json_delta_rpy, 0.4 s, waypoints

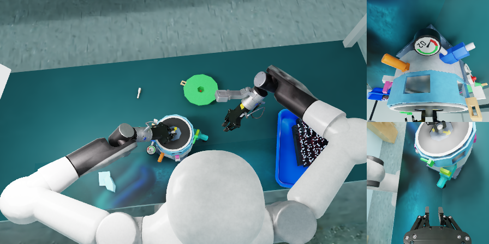R 386 -146 183, -32 54 -77, 94 7 -34, 20. L 383 78 174, 23 -67 -70, 94 33 0, 15. Camera 8 51 1260, 36 -2 -93, -9 -100 -1

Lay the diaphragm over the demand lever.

{"right": {"position": {"x": -0.1, "y": -0.1, "z": 0.2}, "grip": 0.29}, "left": {"position": {"x": 1.0, "y": -1.5, "z": -4.4}, "rotation": {"roll": -0.2, "pitch": 0.1, "yaw": 0.0}, "grip": 0.00}}
